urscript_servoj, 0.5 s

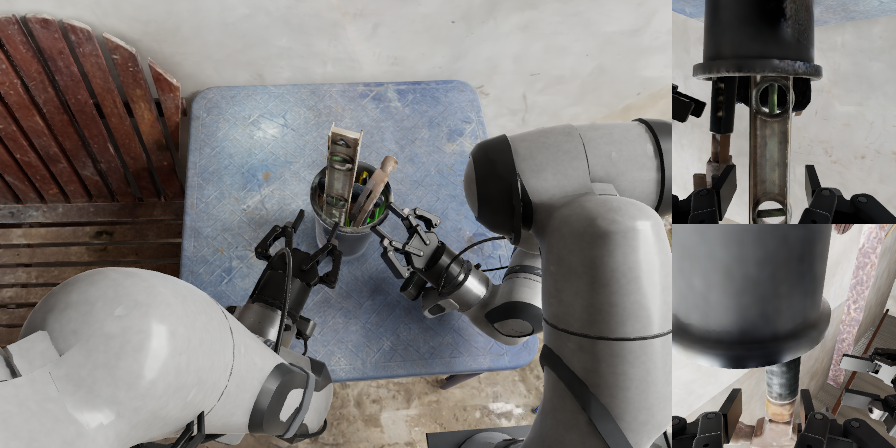R joints 6 58 -18 -140 115 44 -12, 433 -160 241, 53 74 41, -80 60 -4, 50. L joints -65 14 12 -160 153 100 -1, 409 -38 290, 89 -45 -6, 45 89 0, 58. Camera 78 -11 1005, 42 -7 -91, -7 -100 5
servoj([0.1071, 1.0099, -0.3176, -2.4425, 2.0061, 0.7750, -0.2008]) # right
rq_move(111) # right
servoj([-1.1430, 0.2522, 0.2114, -2.7935, 2.6703, 1.7458, -0.0174]) # left
rq_move(89) # left

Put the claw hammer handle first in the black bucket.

servoj([0.0678, 1.0985, -0.3905, -2.4177, 1.8840, 0.7061, -0.2774]) # right
rq_move(114) # right
rq_move(90) # left
